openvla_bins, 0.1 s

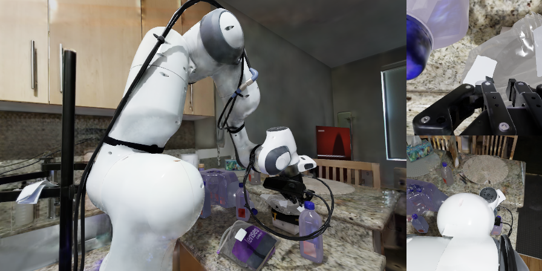R 386 285 653, 37 90 24, -61 5 79, 19. Camera 404, -3 -100 3

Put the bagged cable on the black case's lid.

128 128 128 128 128 128 0
